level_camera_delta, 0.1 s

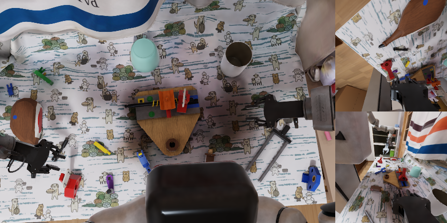R 229 815 165, -83 56 4, -2 -10 99, 27. L -297 824 33, 56 80 -20, 42 -7 90, 29. Camera 964, 0 98 20, 100 0 0

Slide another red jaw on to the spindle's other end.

R500500500500500500499 L486508480481487513501
